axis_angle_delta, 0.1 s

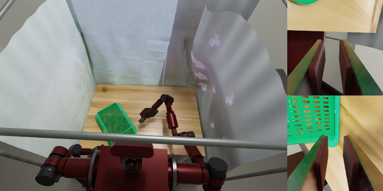R 431 -16 72, -41 58 -70, 40 -58 -71, 16. L 173 203 53, 15 -78 -60, 10 -59 80, 15. Camera -97 -39 1393, 51 1 -86, 5 -100 2

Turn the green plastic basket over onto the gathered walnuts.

right position: 0.0 0.0 0.0; gripper: 1.5
left position: -0.1 -0.1 0.2; rotation: -0.98 0.17 0.14 0.5
